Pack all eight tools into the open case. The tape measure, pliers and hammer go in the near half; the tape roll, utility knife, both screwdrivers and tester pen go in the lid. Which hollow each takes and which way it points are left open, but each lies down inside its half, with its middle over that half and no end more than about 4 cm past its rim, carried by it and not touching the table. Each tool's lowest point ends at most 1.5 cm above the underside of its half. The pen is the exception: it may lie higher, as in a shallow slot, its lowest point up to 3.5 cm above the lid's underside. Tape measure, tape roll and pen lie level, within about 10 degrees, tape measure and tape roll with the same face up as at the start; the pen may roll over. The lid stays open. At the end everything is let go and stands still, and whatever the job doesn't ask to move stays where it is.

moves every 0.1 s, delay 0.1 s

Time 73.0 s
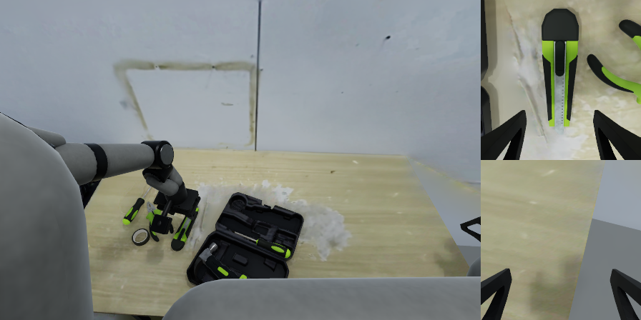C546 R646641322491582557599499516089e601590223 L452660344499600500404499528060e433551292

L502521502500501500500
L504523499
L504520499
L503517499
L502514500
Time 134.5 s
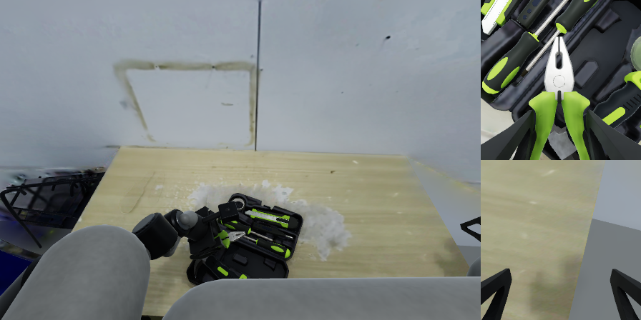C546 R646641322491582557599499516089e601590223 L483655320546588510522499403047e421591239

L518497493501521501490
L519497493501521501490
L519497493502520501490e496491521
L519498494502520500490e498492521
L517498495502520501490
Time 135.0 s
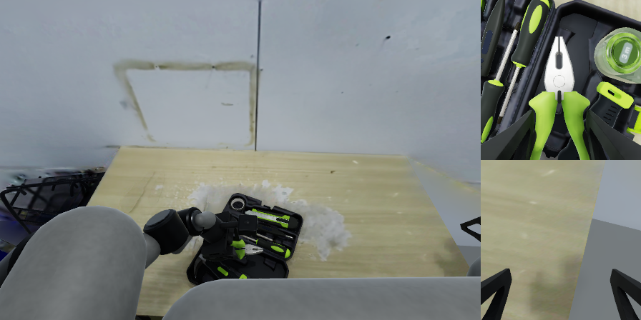C546 R646641322491582557599499516089e601590223 L494655314547588493487499401047e419587246

L515501496502520501490
L518501497502518500490
L514501498501512500490
L508504501501506500490
L506506501501503500490e503501507
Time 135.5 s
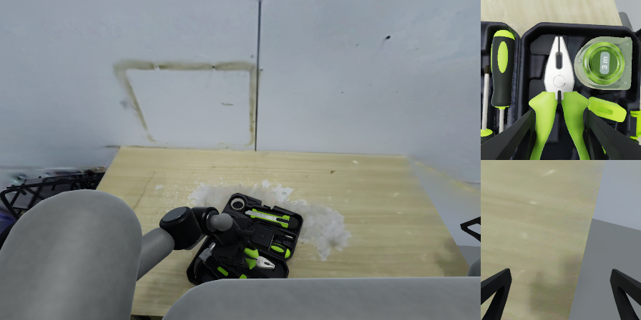C546 R646641322491582557599499516089e601590223 L501657310543588481461499408047e422587253

L504507501e503500506
L505505503502502500490
L504503506503501500490
L503503506
L503505504
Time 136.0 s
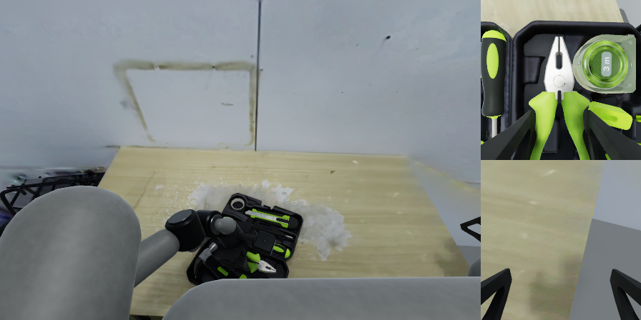C546 R646641322491582557599499516089e601590223 L502661309542589479458498409047e423588254

L502506504
L502503503
L503499503
L503498503
L502499503
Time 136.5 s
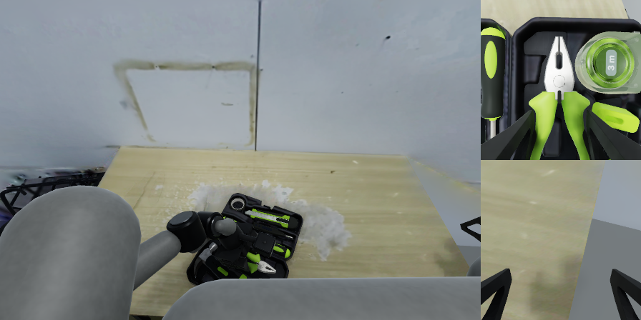C546 R646641322491582557599499516089e601590223 L502663309541589480458499409047e424589254

L502499503
L502499504
L502499502
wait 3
L501503501
L503505500500501500490
L504506499
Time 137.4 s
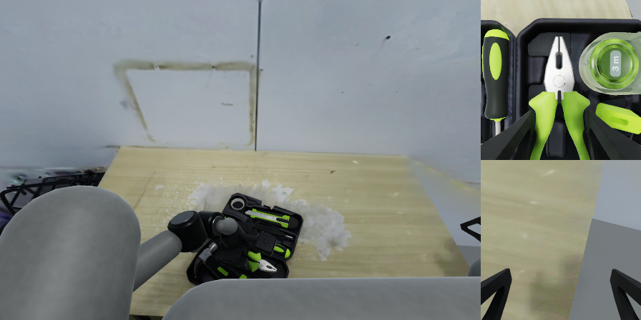C546 R646641322491582557599499516089e601590223 L503663310542589481458500409047e424589254

L503507499
L501507500
L501506500
L501506500
L501507500
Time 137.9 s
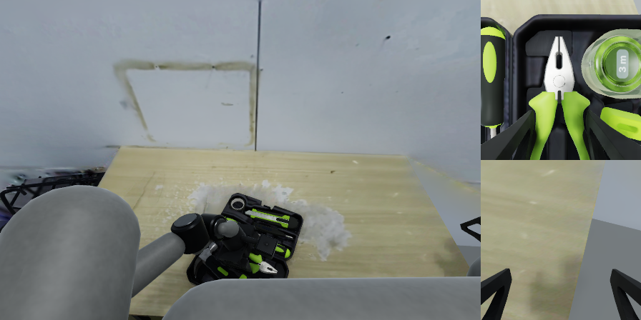C546 R646641322491582557599499516089e601590223 L503666310541589481457500410047e426591255

L501505500
L501503500
L501504499
L501506500
L501508500
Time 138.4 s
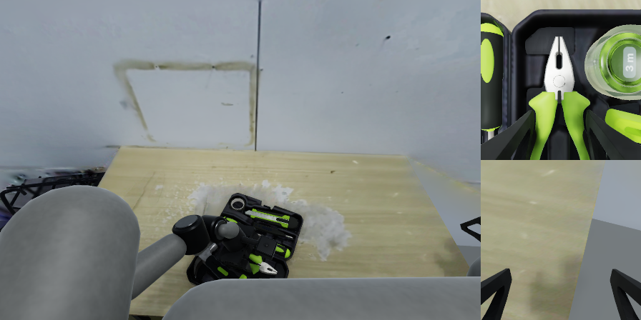C546 R646641322491582557599499516089e601590223 L503668310542589481457500410047e427592255

L502504500
hold
hold
hold
hold
L500501500500500500514
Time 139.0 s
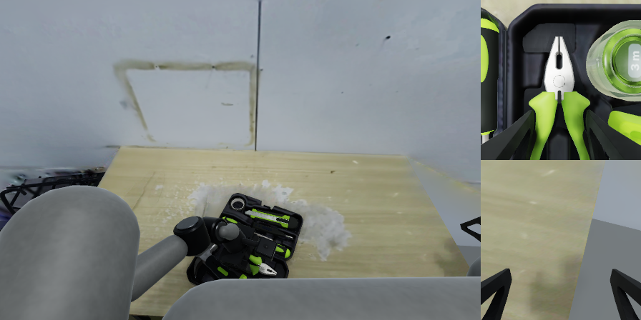C546 R646641322491582557599499516089e601590223 L503670310541589480457500410047e428592255

L500501500500500500509
L500500500500500499508
hold
hold
hold
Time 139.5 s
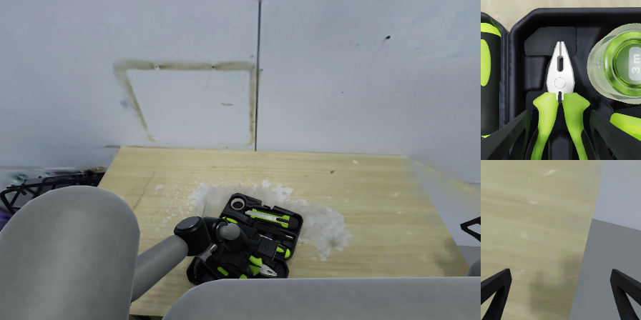C546 R646641322491582557599499516089e601590223 L504670310542589481457501410054e427592255

L500490500
L500480500
L499471500500500501535
L498468500500501503535
L498466505501501506523
L500467508502501508505
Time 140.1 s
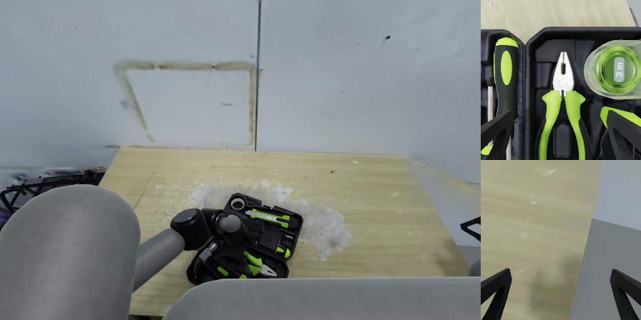C546 R646641322491582557599499516089e601590223 L505659311541589482458502409086e424589256

L500469513503500509500
L501470517504500509500
L503470520504500508500e501483529
L505469521504501507500e502480534
L503470526505500508500
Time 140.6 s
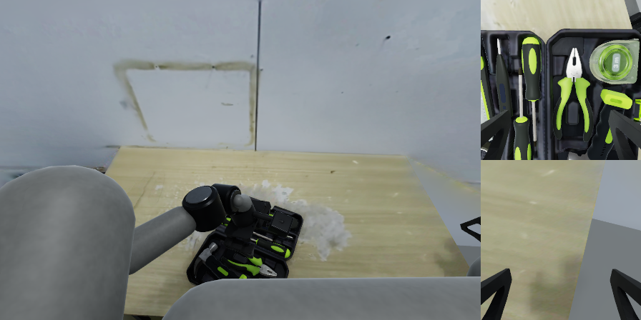C546 R646641322491582557599499516089e601590223 L507644316529595487457500410088e424584264

L503473526504499509500
L504479520502500508500e508479531
L503481517502500506500e505475530
L500484516503500504500
L501488513503499503500
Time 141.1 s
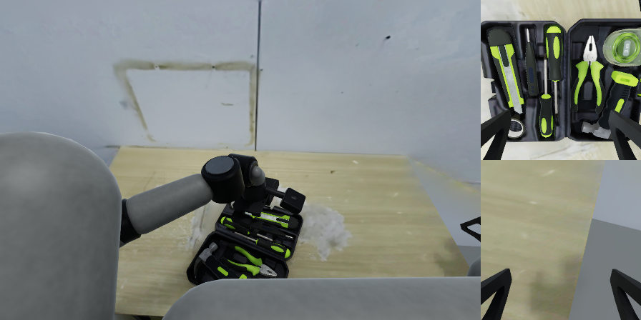C546 R646641322491582557599499516089e601590223 L508633326517598492457500410088e427575278

L501496505e502489510
Le500491507
L498499503
L498499502
L498500502
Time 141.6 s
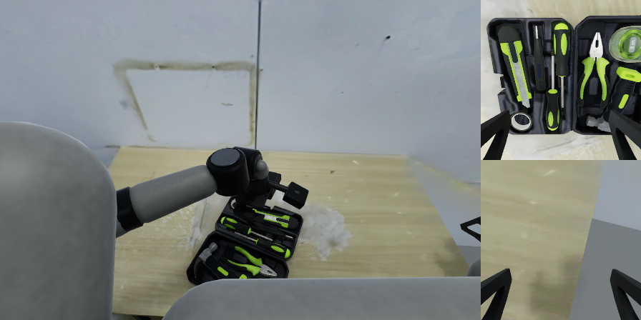C546 R646641322491582557599499516089e601590223 L509631327515599493457500410088e428572281

L498500501
L499500501
hold
hold
hold
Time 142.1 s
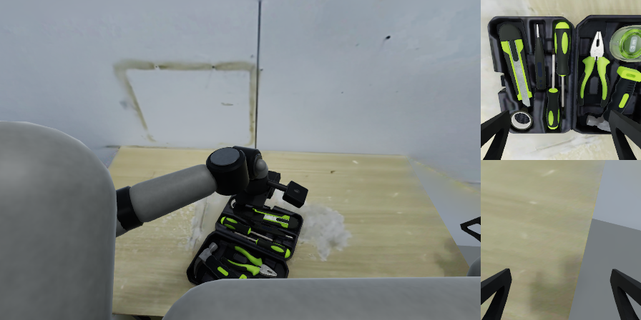C546 R646641322491582557599499516089e601590223 L509631328515599493457500410088e428572281

hold
hold
hold
hold
hold
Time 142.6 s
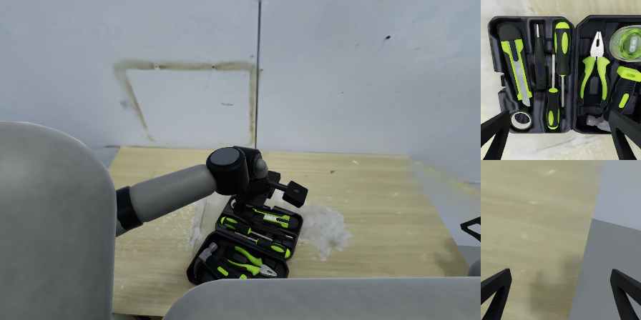C546 R646641322491582557599499516089e601590223 L509631328515599493457500410088e428572281

hold
hold
hold
hold
hold
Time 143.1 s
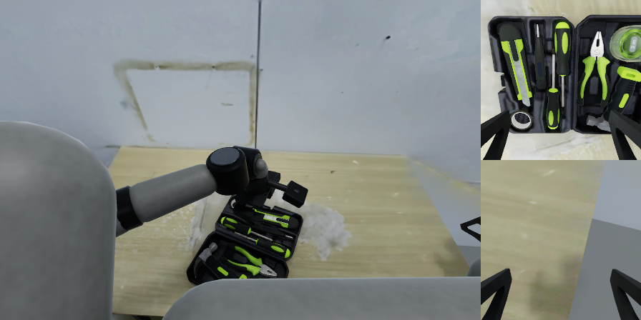C546 R646641322491582557599499516089e601590223 L509631328515599493457500410088e428572281

done
